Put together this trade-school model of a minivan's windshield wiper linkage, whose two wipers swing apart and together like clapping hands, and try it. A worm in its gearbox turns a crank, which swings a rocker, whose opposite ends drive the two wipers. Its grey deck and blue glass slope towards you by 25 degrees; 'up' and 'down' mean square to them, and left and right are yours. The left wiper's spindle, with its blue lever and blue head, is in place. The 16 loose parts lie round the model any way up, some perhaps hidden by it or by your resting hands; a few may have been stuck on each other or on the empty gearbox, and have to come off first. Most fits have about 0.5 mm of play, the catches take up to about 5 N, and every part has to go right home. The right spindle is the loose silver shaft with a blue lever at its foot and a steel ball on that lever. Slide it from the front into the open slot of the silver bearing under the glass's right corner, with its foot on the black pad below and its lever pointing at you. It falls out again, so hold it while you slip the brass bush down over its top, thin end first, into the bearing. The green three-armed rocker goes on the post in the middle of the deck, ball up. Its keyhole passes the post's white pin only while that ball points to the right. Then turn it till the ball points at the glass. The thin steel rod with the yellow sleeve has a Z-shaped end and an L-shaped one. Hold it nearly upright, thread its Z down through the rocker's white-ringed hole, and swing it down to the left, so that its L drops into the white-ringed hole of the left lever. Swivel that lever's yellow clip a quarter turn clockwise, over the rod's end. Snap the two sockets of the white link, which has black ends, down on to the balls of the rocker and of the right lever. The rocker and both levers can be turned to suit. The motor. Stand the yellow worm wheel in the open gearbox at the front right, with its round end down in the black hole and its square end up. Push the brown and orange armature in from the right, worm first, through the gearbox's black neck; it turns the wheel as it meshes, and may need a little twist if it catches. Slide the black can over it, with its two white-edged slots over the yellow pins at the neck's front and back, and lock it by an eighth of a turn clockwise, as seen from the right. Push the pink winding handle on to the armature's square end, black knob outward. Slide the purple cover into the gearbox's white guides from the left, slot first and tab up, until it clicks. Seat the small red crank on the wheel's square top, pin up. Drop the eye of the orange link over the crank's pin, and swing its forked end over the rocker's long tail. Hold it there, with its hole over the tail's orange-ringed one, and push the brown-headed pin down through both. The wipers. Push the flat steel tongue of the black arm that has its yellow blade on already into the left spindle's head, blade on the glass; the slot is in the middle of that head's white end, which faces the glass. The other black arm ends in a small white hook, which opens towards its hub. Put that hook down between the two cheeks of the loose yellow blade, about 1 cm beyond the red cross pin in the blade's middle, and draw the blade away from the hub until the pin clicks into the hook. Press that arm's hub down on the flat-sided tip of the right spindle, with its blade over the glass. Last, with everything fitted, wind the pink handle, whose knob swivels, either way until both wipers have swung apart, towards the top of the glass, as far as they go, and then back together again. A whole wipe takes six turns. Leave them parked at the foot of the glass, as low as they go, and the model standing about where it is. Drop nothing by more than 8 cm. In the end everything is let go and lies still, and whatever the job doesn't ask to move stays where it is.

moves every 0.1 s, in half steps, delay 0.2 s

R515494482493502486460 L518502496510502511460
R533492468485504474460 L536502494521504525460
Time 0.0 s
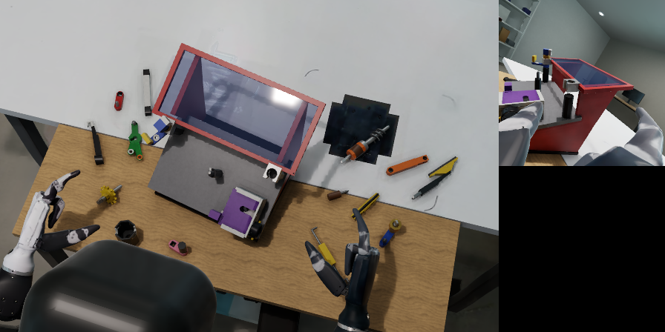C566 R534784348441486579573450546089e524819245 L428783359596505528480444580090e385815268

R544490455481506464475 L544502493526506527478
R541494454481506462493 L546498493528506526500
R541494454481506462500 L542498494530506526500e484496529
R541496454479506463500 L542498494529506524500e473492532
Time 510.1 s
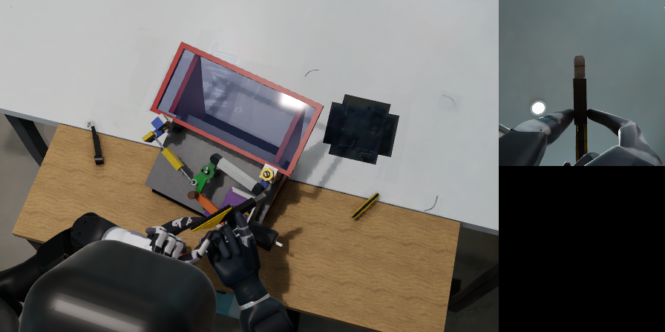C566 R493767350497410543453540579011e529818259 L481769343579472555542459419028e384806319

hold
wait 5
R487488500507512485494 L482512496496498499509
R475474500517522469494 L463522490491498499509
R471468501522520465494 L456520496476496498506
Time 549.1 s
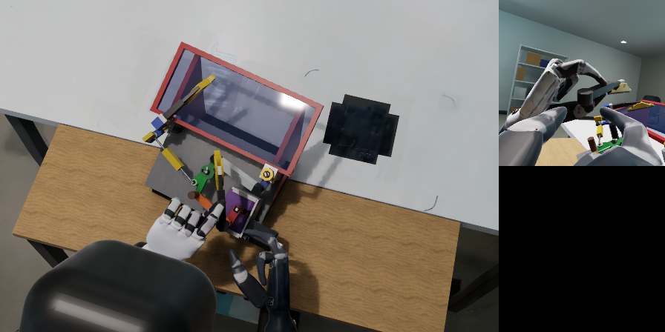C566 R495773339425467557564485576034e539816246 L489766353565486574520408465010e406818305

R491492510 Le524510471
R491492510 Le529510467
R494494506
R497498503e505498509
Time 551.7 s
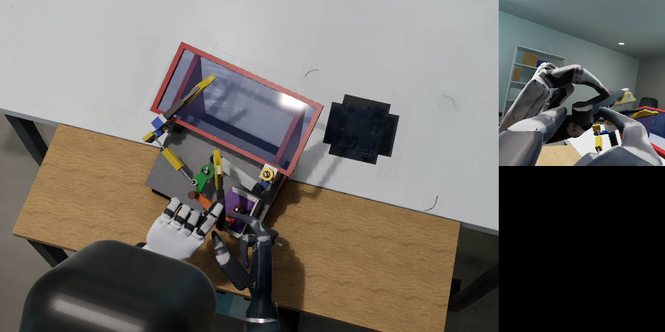C566 R488770345426466558565484574027e535817257 L488766353565486575519408466010e412820298

hold
hold
R498498501500500500478
R498498501500500500478
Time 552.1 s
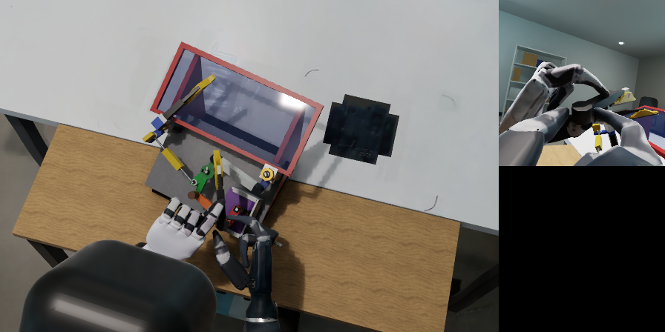C566 R488770345426466558565484574023e535817258 L488766353565486575519408466010e412820298

R500498500500500500486
R500500500500500500486
R499500498500500500486
hold
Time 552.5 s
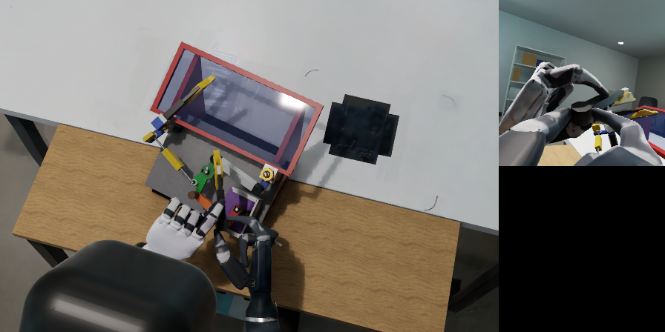C566 R488770345426466558565484574018e535817258 L488766353565486575519408466010e412820298

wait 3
L500502500498500501527
L500502500498500501527
L500500500500500500517
L500500500500500500505
hold
hold
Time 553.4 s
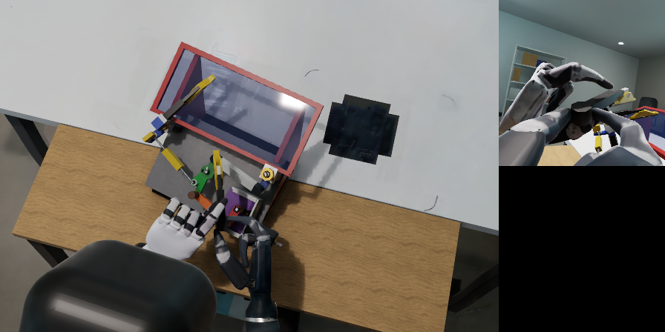C566 R488770345426466558565484574018e535817258 L488766353565486575519408466026e411820298

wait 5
R517500524502496489490 L480504479500500500510
R533500546502494476490 L459508459500500500510
R547496562503492465490 L444514471487500500507
R545494563504490461490 L439514489477500501500e454502446
R534494543505494471490 L459510497484500501500e473500463
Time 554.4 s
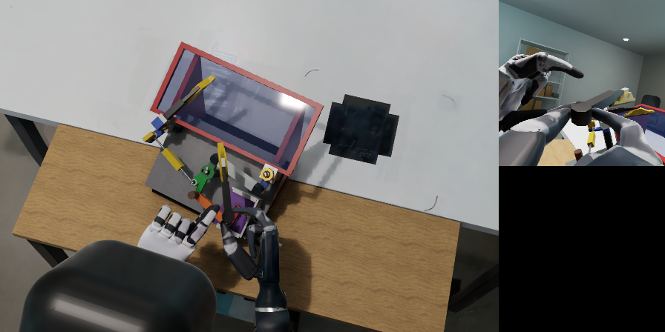C566 R491770350422472556562479576018e541814262 L484766349565486575518407467033e408821294

R534494543503494472490e580442549 L454508507479498501500
R539496552502490468490e586430555 L445508519468500500500
R539488546506496473490 L456504513479498501500
R539490541507498478490 L453506512480498503500
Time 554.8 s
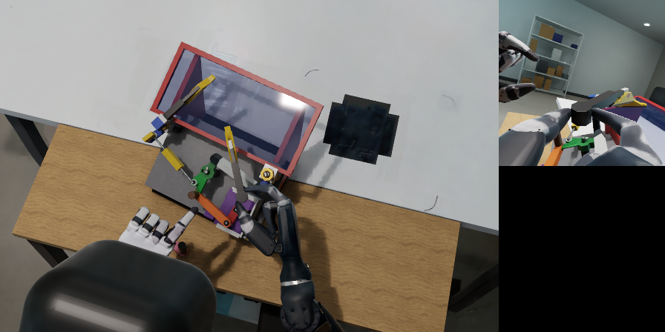C566 R498772361414491549550468581018e555805272 L473768350565501576518403486034e400821287

R529506541504494480490 L442508516468500500500
R527522537501498485490e530466519 L426508519466500501500
R524524526502500493490e516482509 L425508517465500503500
R513516513 L426508519465498503500
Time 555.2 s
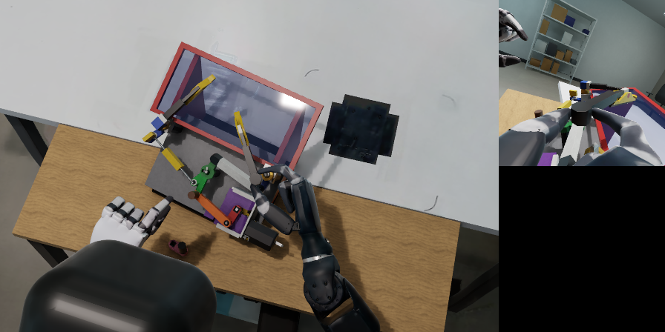C566 R503772368412499548544460580018e563798277 L464769353565513575517402503034e393819284

R506508506 L425506517467498503500
L425508517465498503500
L425508515465498503500
L424506513467498503500
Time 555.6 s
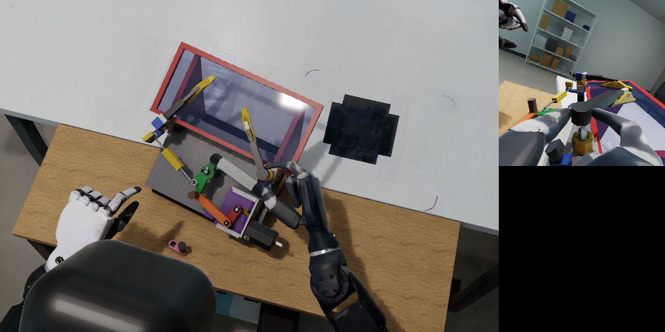C566 R505775370412500548544459580018e564796278 L450770357566533568518406528034e380814283

L425506515465498503500e444462490
L423508516466498505500e449462488
L422504514467498503500
L427506510470498504500
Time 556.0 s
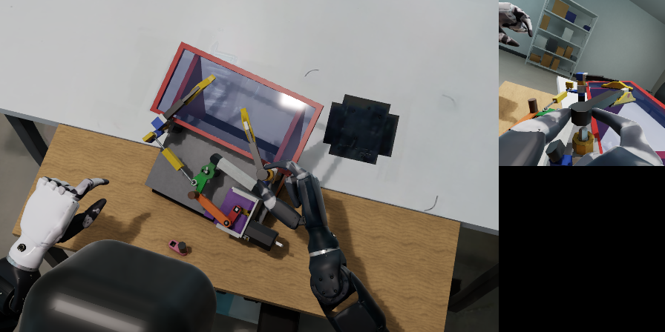C566 R505775370412500548543459580018e564796278 L436772360566550557518417552034e367806282

L436508511474496505500
L448508509478498503500e472472493
L468506507487498505500e494494496
L474500505492498501500
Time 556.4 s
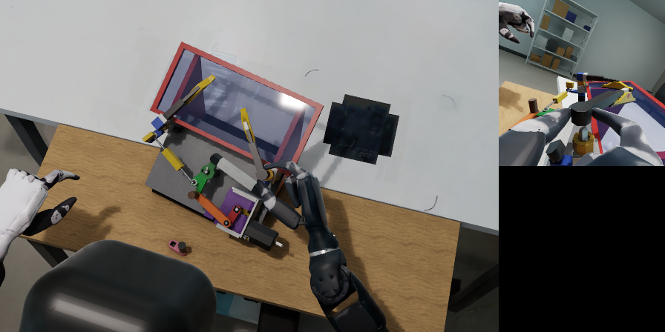C566 R505775370412500548543459580018e564796278 L423774362565562544518431570034e357798280

L477500501489500499500
L474504505488500502500
L478502503490500501500e496494499
L480502503492498501500e502502499
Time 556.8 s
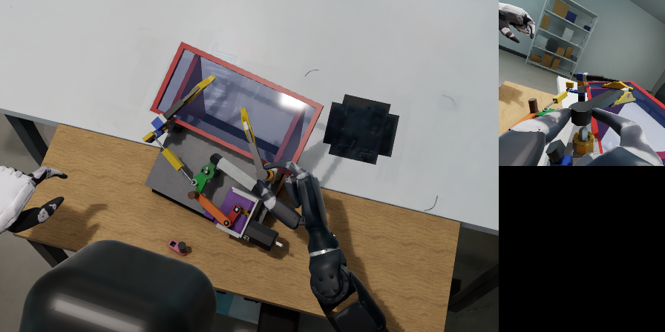C566 R505775370412500548543459580018e564796278 L419774362565564540518435574034e355796279

Re508492504 L482500504496498499500
Re508492504 L484500503494500500500
R503496501 L484502503492500501500
R503496501 L488500502
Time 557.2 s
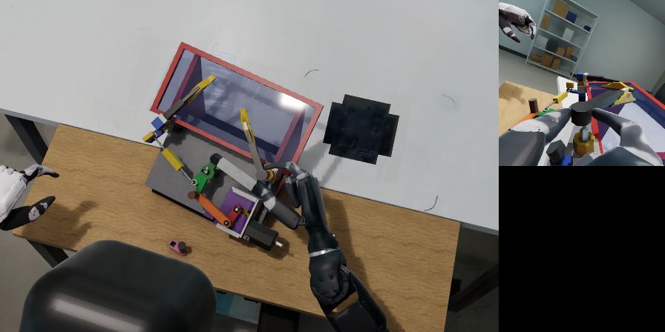C566 R505775370412501547543459580018e565796278 L415774363565567537518440578034e354795279

L494500500
Le507508502
Le507508502
hold
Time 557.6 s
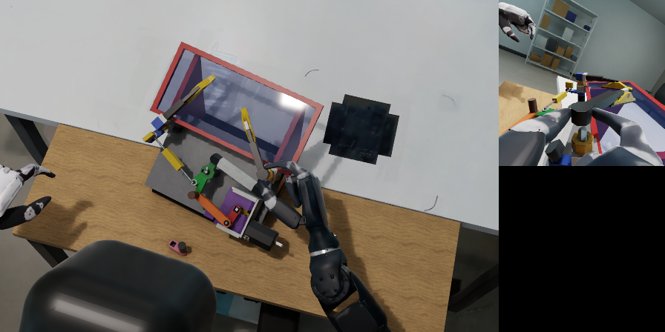C566 R505775370412501548543459580018e565795279 L414775363564568535518442579034e353793279

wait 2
R501504502
R503506503
R503508503502502499490
R501508504
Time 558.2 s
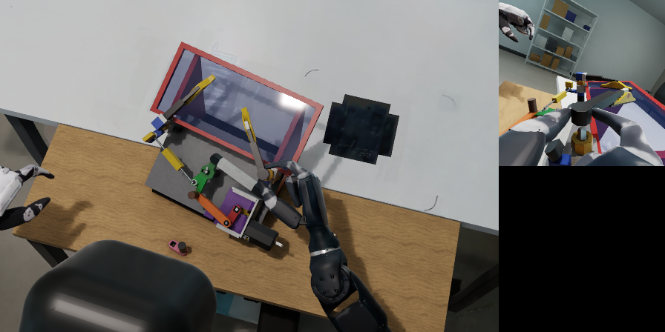C566 R506775370412501548544459580018e565795279 L413775363564569535518443580034e354794279

R499508503
R499506503
R498504501
R498506501
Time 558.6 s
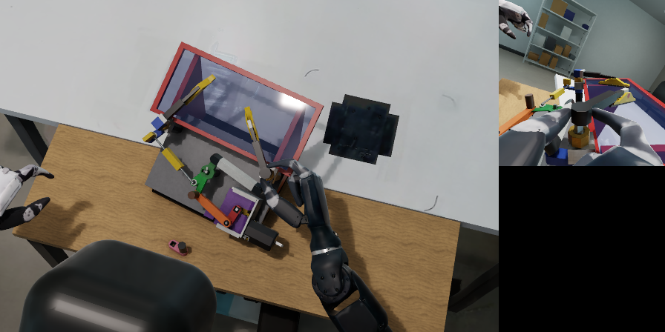C566 R507776371413501549544458579018e565795279 L413775363564569535518443580034e354794279

R498506501
R498510501
R499510503
R499512503
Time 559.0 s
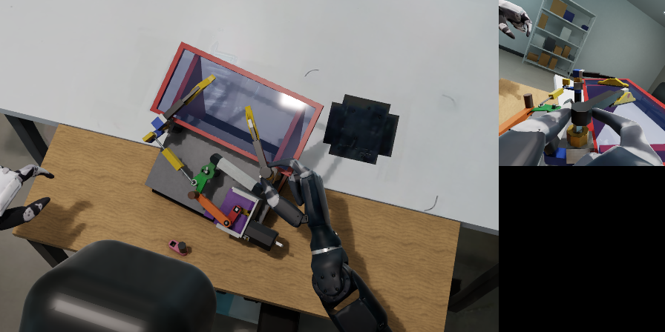C566 R507776372413500549544458579018e565796279 L413775363564569535518443580034e354794279

R498512501
R498510501
R500510500
R499510498
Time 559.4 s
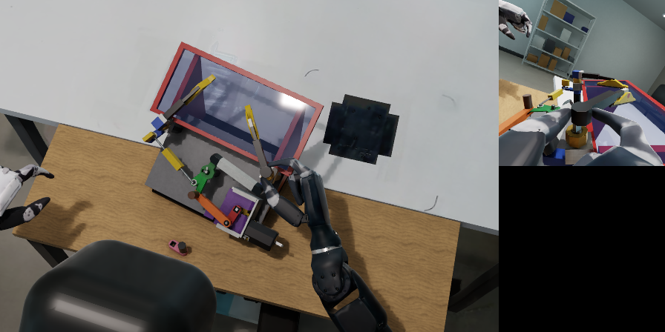C566 R507776372413499549544457579018e565796279 L413775363564569535518443580034e354794279

R497510499
R498510501
R500508500
R500508500
R500508500
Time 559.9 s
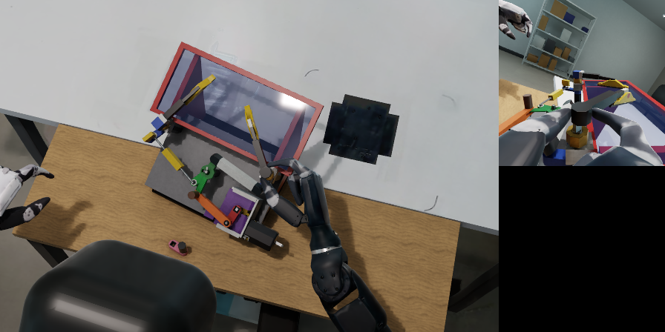C566 R507776372413499548544457579018e565796279 L413775363564569535518443580034e354794279

R500506500
R500506500
R500506500
R500506500
R500506500
R500506500
R500504500
R500504500
R500504500
R500504500
R500504500
R499482498
R499484498
R499484498
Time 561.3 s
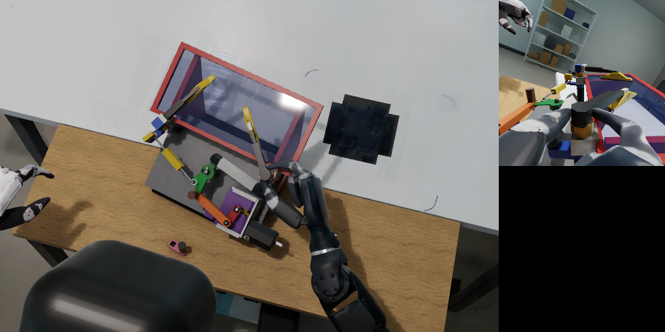C566 R507779372413501549544459580018e564796278 L413775363564569535518443580034e354794279

R500492500
R501500502500500500490
R503504501
R503506501497502499490
R503510501
R503510501497502499490
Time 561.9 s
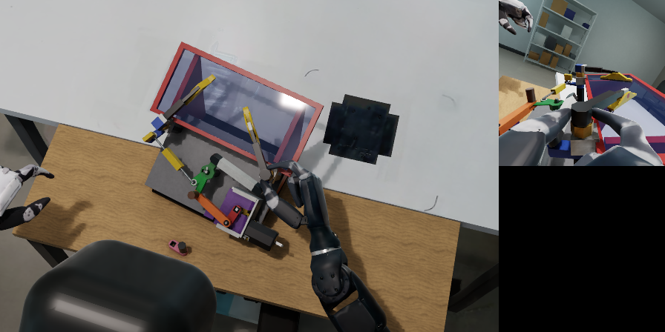C566 R507779372413501549544459580018e564796278 L413775363564569535518443580035e354794279

R503512501
R504514501496502499490
R503512501
R503514501
R503514501
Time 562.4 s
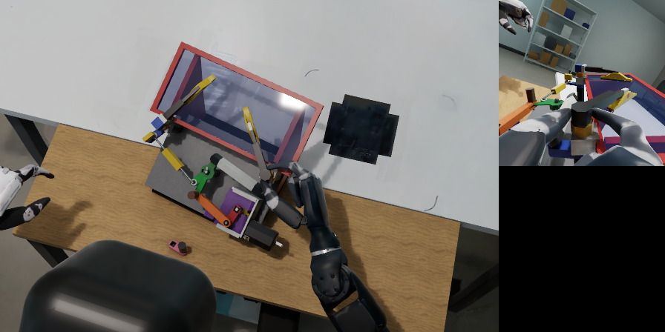C566 R507779372413501549544459580018e564796278 L413775363564569535518443580035e354794279

R503512501
R503512501
R503512501
R503512501
R503512501
R503510501
R503510501
R503510501
R503510501
R503510501
R503510501
R503510501
R503510501
R503510501
R503506501497500499523
R502502499499500498523
R500500500500500500513
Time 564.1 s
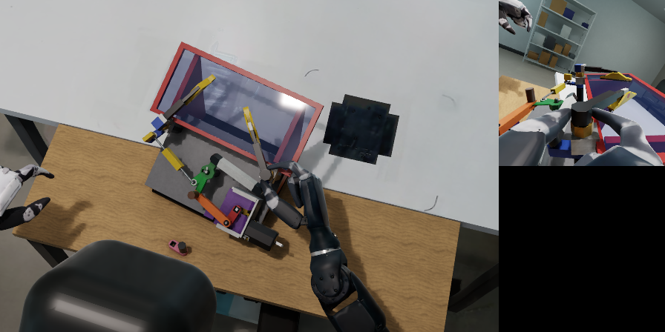C566 R507779372413501549545459580019e564797278 L413775363564569535518443580035e354794279

R497476497507498502500
R502470493508498504500
R508472491508498504500
R506474492507498502500
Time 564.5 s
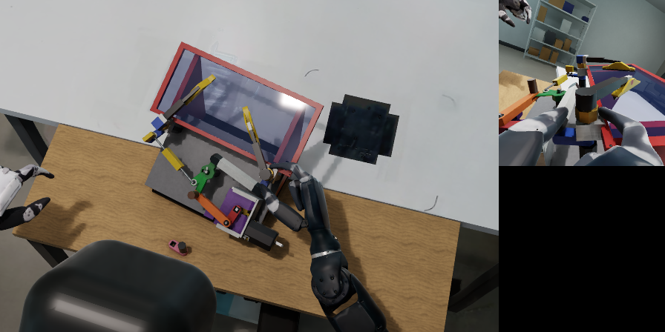C566 R507783372414504550545461581031e565797277 L413775363564569535518443580035e354794279

R508476491507498502500
R509474490508498504500
R511474490507498502500
R511476490507498502500
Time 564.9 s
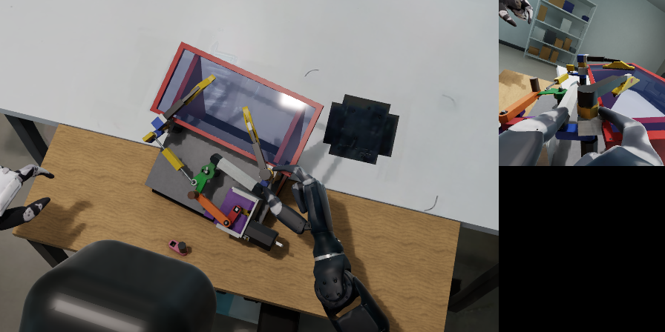C566 R509783371414505550545461581031e566796276 L413775363564569535518443580035e354794279

R512474492507498502500
R504474492508496504500
R501472496508496504500
R497472497508496504500
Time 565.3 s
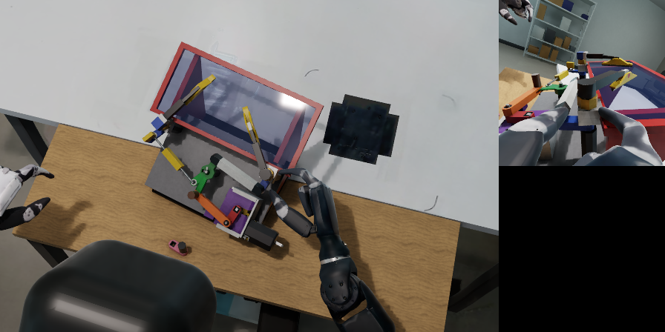C566 R512784370414506551545462581031e567796274 L413775363564569535518443580035e354794279

R497472497508498504500
R495470498508498504500
R496472499507498502500
R496480499507498502500
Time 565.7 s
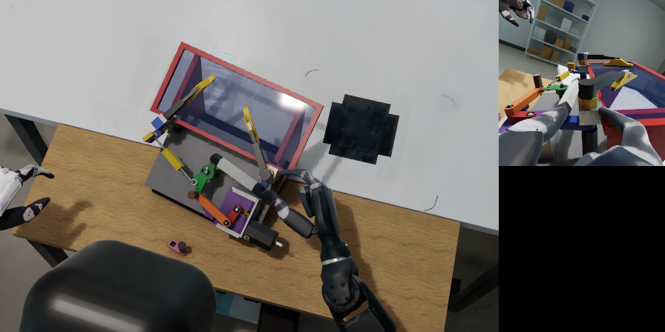C566 R512783369414505550545462581031e568796274 L413775363564569535518443580035e354794279

R498486501
R500492500
R500496500
hold
